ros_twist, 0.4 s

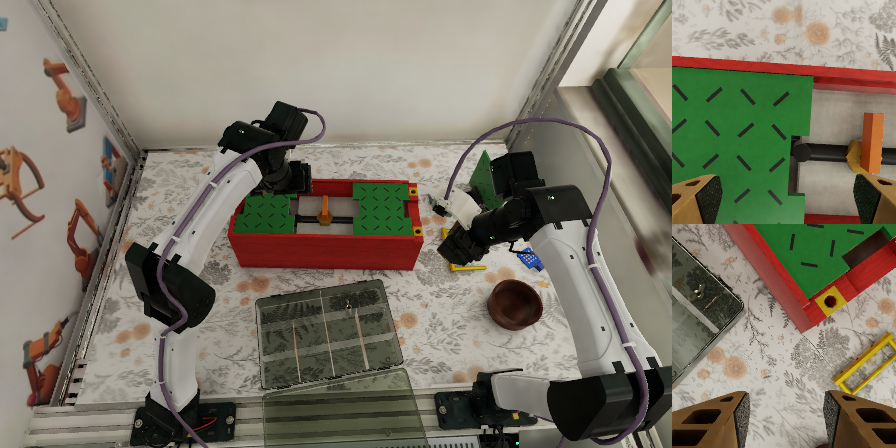R 265 -226 236, 30 37 -88, 77 -64 -1, 38. L 426 96 218, 41 -5 -91, 0 -100 5, 70. Camera -102 16 879, 54 -3 -84, -5 -100 1

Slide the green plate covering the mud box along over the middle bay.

right_twist: {linear: {x: 0.000, y: 0.000, z: 0.000}, angular: {x: 0.00, y: 0.00, z: 0.00}}
right_gripper: {position: 0.040}
left_twist: {linear: {x: 0.001, y: 0.096, z: -0.009}, angular: {x: -0.10, y: -0.04, z: -0.03}}
left_gripper: {position: 0.070}
